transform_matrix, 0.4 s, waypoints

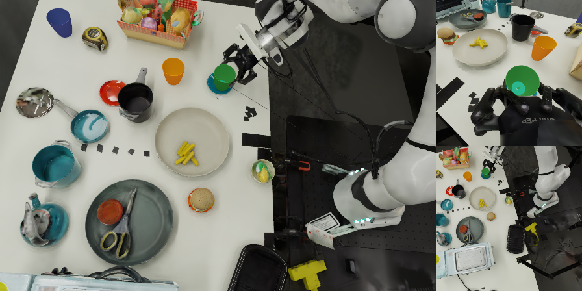R 432 -406 69, 63 38 -68, 53 -85 2, 75. Camera 548 233 963, -11 -38 -92, -99 -6 15
matrix: 0.571 0.531 0.626 0.432 0.373 -0.847 0.378 -0.406 0.731 0.018 -0.682 0.069; gripper: 0.075

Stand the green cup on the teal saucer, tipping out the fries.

matrix: 0.574 0.540 0.615 0.434 0.367 -0.842 0.396 -0.418 0.732 -0.002 -0.681 0.065; gripper: 0.035
